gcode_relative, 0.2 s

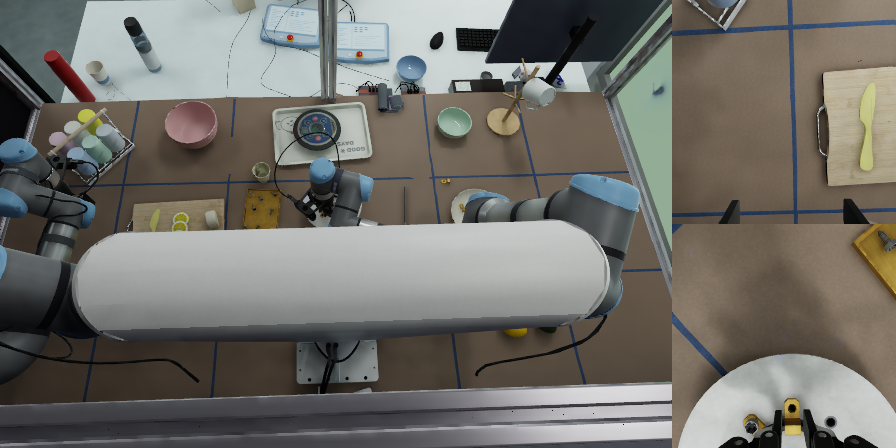R 442 29 54, 0 0 -100, 69 72 0, 22. L 390 809 215, -13 2 -99, -4 -100 -2, 88. Camera -165 23 1438, 37 -2 -93, -4 -100 1

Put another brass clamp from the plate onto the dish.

T1 G91 G1 X0.1 Y-0.1 Z13.5 A0.0 B0.0 C0.0 S29.6
